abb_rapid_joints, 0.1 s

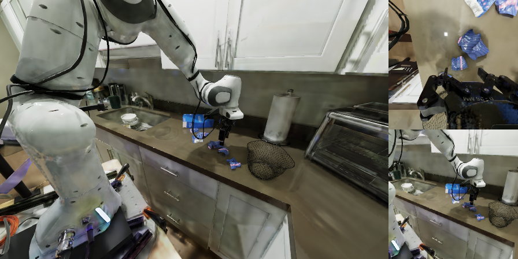R joints 13 27 -25 -115 18 139 52, 594 -121 75, 0 0 -100, 96 28 0, 88. Camera 50 -420 448, 63 63 -45, 71 -71 1
MoveAbsJ [12.9,26.7,-25.1,-115.3,17.7,139.2,51.8], vmax, fine, tool0;
g_MoveTo 87.8;

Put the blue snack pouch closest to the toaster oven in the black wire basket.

MoveAbsJ [12.7,28.0,-24.8,-115.3,18.8,140.5,52.3], vmax, fine, tool0;
g_MoveTo 87.7;
